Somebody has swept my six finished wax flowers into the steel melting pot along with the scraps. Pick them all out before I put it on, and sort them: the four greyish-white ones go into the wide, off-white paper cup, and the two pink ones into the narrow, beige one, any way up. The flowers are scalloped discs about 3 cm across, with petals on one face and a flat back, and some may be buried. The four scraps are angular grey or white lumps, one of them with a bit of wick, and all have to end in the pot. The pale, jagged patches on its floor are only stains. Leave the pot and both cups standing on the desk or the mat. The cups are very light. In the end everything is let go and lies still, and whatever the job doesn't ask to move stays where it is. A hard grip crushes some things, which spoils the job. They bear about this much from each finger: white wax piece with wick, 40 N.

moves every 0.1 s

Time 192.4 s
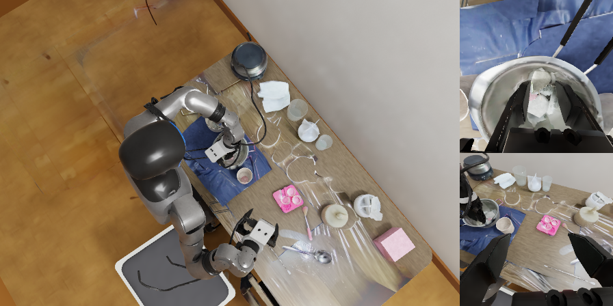C578 R529746253540558571585503448082e480744217 L495790310474595481440500580036e474721338

L499507497500501499481
L499504497500501500481
L498502497500501500489
L498502497500501500491
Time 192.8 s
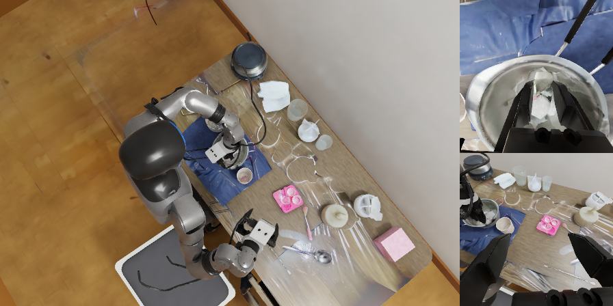C578 R529746253540558571585503448082e480744217 L495790310475595481440500580026e474722337

L497502498500501500491
L498502498499501500491
L500494500
L502486502
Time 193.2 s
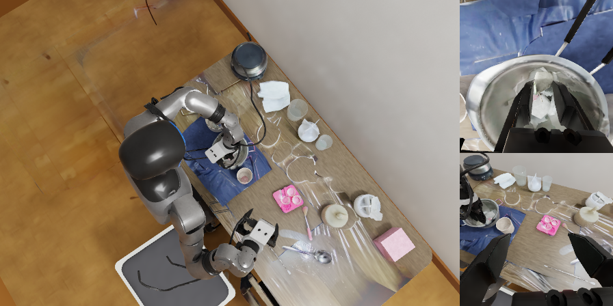C578 R529746253540558571585503448082e480744217 L495790310475595481440500580026e474721337

L510483505502500497490
L519485507505500493490
L525492510508499490490
L529496513510499487490
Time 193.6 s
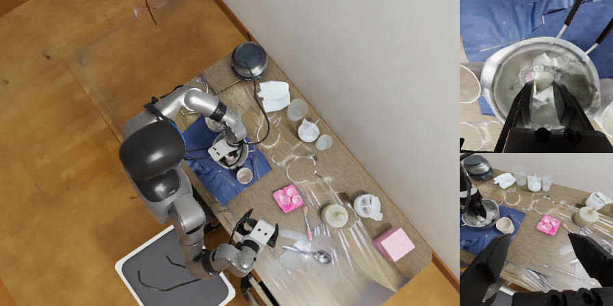C578 R529746253540558571585503448082e480744217 L500786313482598487441500581026e475718337

L528500514510498487490
L526502512509498488490
L517506508506499492490
L510509506503499495490e500510499
